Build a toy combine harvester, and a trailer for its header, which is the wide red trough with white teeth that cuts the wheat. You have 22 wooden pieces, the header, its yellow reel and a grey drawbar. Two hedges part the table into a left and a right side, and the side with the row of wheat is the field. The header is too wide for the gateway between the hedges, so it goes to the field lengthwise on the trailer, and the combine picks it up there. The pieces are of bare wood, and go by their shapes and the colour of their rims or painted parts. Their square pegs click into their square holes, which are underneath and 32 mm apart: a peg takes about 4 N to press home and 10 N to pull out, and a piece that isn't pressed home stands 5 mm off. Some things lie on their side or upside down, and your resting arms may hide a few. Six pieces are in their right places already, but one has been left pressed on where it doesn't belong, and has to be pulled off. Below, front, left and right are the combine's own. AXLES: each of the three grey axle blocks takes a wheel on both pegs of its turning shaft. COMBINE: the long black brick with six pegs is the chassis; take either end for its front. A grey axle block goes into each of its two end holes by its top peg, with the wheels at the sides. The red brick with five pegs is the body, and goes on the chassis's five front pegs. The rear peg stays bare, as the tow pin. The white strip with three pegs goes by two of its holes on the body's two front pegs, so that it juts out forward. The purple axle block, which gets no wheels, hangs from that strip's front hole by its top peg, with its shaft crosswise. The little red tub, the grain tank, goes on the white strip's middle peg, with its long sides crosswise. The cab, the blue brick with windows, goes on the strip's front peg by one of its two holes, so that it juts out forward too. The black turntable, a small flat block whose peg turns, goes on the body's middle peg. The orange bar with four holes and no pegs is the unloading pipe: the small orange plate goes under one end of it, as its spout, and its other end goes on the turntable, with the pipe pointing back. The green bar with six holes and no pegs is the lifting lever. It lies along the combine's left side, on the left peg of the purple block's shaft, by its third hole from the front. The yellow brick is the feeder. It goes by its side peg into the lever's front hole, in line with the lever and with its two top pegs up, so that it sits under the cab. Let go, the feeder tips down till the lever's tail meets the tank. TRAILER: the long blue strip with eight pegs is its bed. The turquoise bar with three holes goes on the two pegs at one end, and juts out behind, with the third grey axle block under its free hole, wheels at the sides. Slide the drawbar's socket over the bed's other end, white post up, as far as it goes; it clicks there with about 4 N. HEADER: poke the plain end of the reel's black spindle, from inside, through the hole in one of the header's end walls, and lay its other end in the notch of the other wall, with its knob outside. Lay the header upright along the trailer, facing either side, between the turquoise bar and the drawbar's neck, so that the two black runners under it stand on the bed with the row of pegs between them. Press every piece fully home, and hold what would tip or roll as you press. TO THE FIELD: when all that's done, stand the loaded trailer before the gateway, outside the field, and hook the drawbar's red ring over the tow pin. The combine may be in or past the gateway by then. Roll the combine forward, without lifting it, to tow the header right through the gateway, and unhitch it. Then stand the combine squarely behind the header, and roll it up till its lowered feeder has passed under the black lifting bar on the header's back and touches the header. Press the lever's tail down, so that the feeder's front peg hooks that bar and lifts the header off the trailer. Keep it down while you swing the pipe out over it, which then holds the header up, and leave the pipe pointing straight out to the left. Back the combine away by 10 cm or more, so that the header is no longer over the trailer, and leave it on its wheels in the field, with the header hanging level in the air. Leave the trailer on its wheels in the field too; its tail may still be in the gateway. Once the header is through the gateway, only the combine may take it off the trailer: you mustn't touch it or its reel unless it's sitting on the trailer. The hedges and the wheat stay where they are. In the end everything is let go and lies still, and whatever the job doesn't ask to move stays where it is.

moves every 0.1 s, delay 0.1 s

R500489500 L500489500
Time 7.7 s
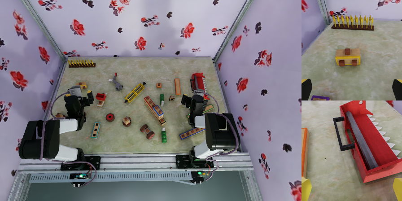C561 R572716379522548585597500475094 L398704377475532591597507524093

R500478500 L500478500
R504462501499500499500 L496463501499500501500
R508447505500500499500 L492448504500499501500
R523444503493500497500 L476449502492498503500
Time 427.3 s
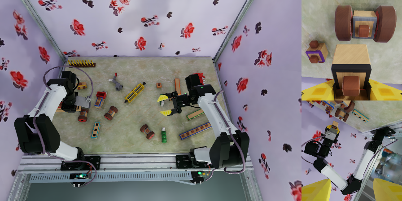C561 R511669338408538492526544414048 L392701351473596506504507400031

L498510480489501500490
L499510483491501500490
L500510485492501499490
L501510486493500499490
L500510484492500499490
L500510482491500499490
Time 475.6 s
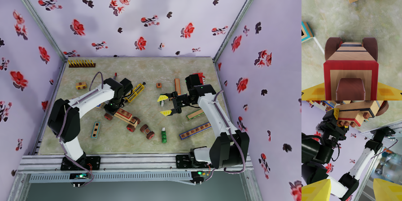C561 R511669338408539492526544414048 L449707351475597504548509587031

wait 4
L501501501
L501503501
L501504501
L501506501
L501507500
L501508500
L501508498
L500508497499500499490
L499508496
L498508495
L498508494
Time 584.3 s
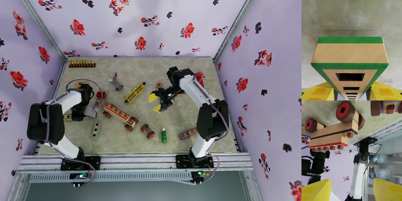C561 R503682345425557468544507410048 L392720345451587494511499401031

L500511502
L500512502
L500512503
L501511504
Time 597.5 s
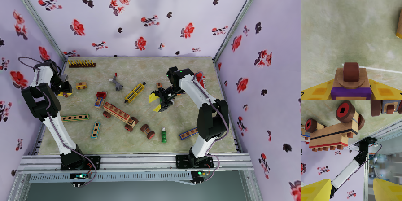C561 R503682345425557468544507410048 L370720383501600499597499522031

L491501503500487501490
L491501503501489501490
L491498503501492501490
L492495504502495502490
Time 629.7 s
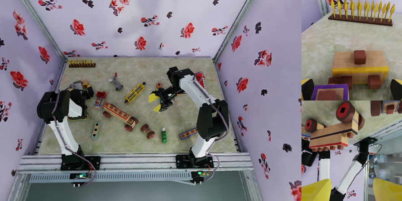C561 R503682345425557468544507410048 L388723398472532591596501529089

L504478493505500501500
L504477495506500501500
L504479497506500501500
L503483499505500501500
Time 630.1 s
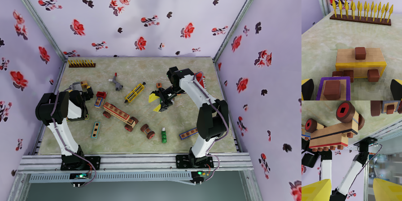C561 R503682345425557468544507410048 L389721395472532591596501529089

L503484500505500501500
L503483500505500501500
L503483500505500501500
L503483500505500501500
L503483500505500501500
L503483500505500501500
L503485501505500501500
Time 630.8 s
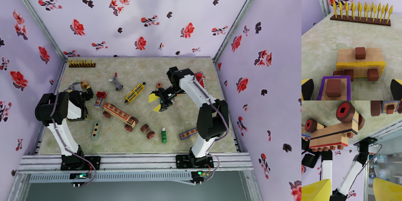C561 R503682345425557468544507410048 L389721395472531591596501529089

L503490502504500501500
L502495501
L500498500
hold
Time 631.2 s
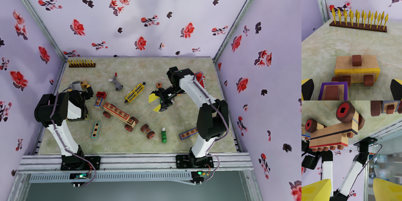C561 R503682345425557468544507410048 L390718395473529592596500528089

hold
L502499502501498500500
L504499503500496500500
L506499505500495500500
L503499505500495500500
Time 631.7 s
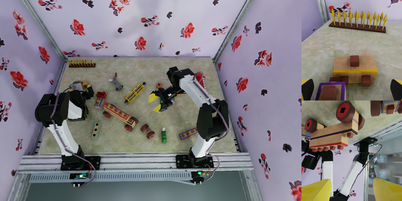C561 R503682345425557468544507410048 L391718396472528592596501529089

L499499504500496500500
L496499504500496499500
L496499505500497499500
L497499505
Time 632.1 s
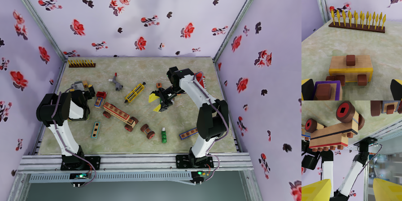C561 R503682345425557468544507410048 L392717396470528591595502531089

L498499505
L498499505
L498499505
L498500504
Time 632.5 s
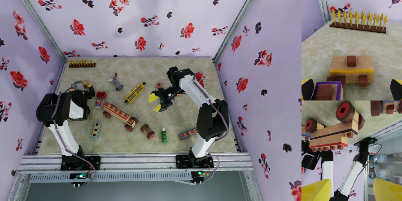C561 R503682345425557468544507410048 L392717396469527591595502532089

L499501503
L500502501
L500503500
L500502500
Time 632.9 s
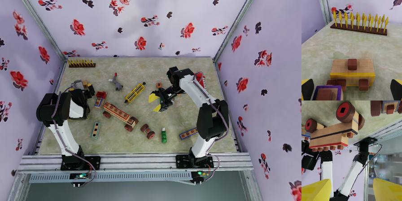C561 R503682345425557468544507410048 L391717397468527591595501533089

hold
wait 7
L498505507
L496509513
L494513517
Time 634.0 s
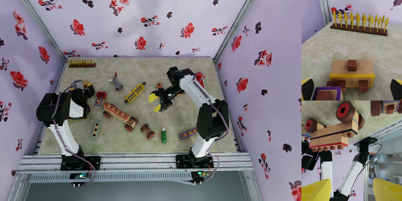C561 R503682345425557468544507410048 L391716398468527591595501533089

L494521514
L495523510497500499500
L496519505
L495520504496500499500
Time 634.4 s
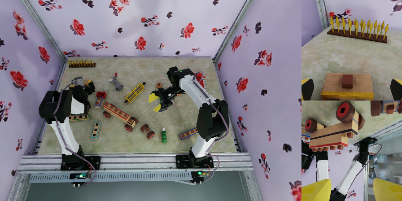C561 R503682345425557468544507410048 L391716404468524592594500533089

L495522503496500499500
L494523504495501499500
L494524502495501499500
L493525501494500499500
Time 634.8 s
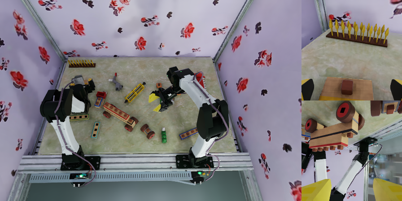C561 R503682345425557468544507410048 L390716407468522592594500533089

L494526502494500499500
L495526500493501499500
L495527497493501499500
L495527495493501499500
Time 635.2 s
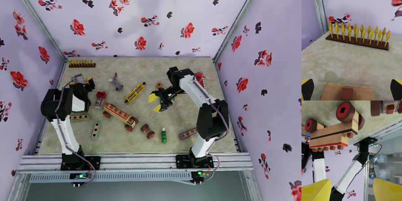C561 R503682345425557468544507410048 L390715409467522592594499534089

L496527495493501499500
L496527495493501499500
L496527494493501499500
L496527494493501499500
L496526494493501499500
L495527494493501499500
L495527494493501499500
L496527494493501499500
L496526495493501499500
L496527494493501499500
L500500500500500500500
hold
hold
L499502500
L499501500
L500500500
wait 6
L500502499
L500503499
L500505499
L500506498499500500500
L500507498498501500500
L500509498
L500511497
L499512497497501500500
L499513496497501499500
L498515496496500499500
L498517496496500499500
L498518495495501499500
L498520495495501499500
L497521495495501499500
L497522494494501499500
L497524494494501499500
L497526494493501499500
L496527493493501499500
L497527493493501499500
L497527493493501499500
L497527493493501499500
L497527493493501499500
L497527493493501499500
L498526493493501499500
L500526493493501499500
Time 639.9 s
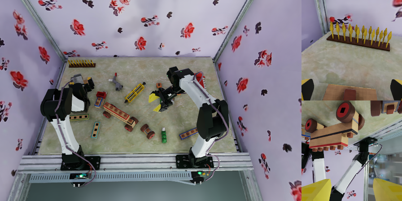C561 R503682345425557468544507410048 L388715409467521592594499534089

L502526494492501499500
L503526494492501499500
L504526494491501498500
L504526494491501498500
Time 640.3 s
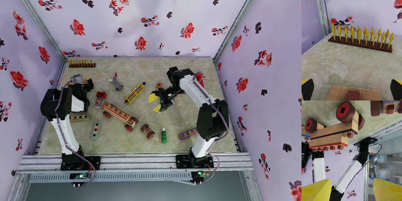C561 R503682345425557468544507410048 L388715409467519592594500534089

L504526493491501498500
L504526494491501498500
L500500500500500500500
hold
hold
hold
hold
hold
L500500500
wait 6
L500500500500500500460
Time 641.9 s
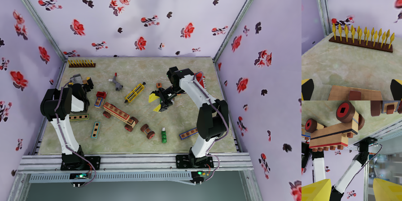C561 R503682345425557468544507410048 L387715409467519592594500534089

L500500500500500500460
L501500500500500500460
L503500500500500500460
L504500501500501500461
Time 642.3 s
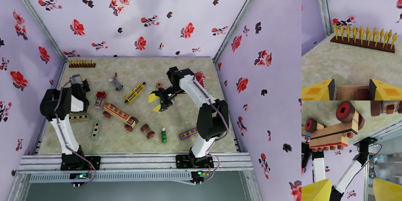C561 R503682345425557468544507410048 L386715409466519592594500535031

L504500500500500500480
L503501500499500500486
L503502500499500500486
L504502500499500500486
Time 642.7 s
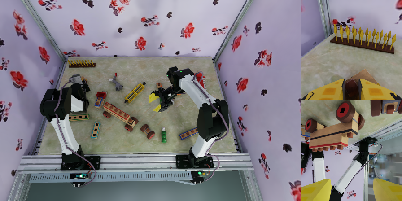C561 R503682345425557468544507410048 L386715409466519592594499534015

L503501500
L503501500
L503502500
L503502500
L503501500
L503501500
L503502500
L503501500
L503501500
L503501500
L503502500
L503502500
L503501500
L503501500499500500540
L503501500500500500540
L502501500500500500540
L502496501502500500537
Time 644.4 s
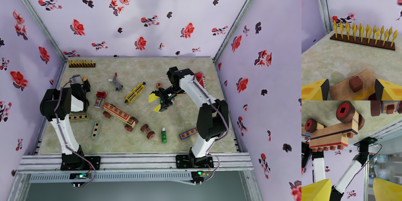C561 R503682345425557468544507410048 L386717409466522592594500534056

L502492501504500501530
L502489502505500501512
L502489502505500501500
L502489502505500501500
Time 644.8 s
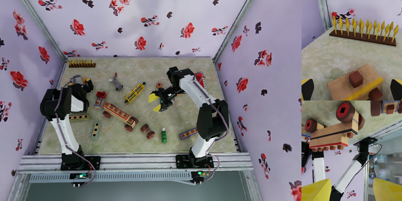C561 R503682345425557468544507410048 L386718408467524591594501534089

L502488502505500501500
L505490495504500500500
L508491488502500500500
L510492481501501500500
L509486482
L510475487506500500500
L510470492507501501500
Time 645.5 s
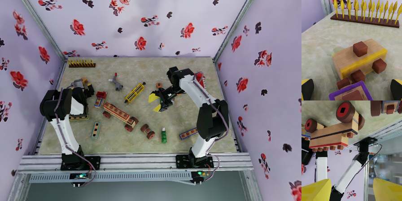C561 R503682345425557468544507410048 L388725401467532589594501534089

L509470494508501501500
L506470495508500501500
L506472495508500501500
L507471496508500501500
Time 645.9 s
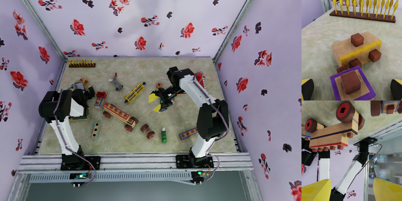C561 R503682345425557468544507410048 L389725398468534589594502533089

L507471496508500501500
L506471498508500501500
L504471500509499501500
L503471503509499501500
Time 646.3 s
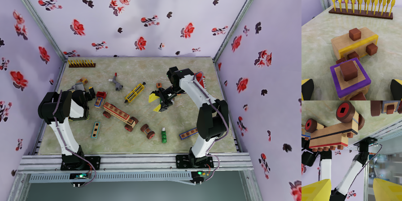C561 R503682345425557468544507410048 L391725396469535588595502532089

L503471503509499501500
L503471503509499501500
L503471504510499501500
L502471504510499501500
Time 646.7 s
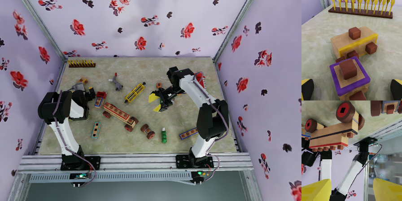C561 R503682345425557468544507410048 L391725396469536588595502532089

L502471504510499501500
L502471504510499502500
L502471504510499502500
L502471504510499502500
L502471504510499502500
L502470504510499502500
L501472504509499502500
L499476503508499501500
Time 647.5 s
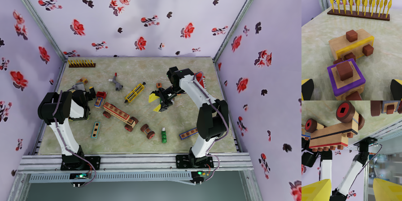C561 R503682345425557468544507410048 L392723396470534589595501531089

L498482502507499501500
L498484502506499501500
L498484502506499501500
L498484502506499501500
L498484502506499501500
L498484502506499501500
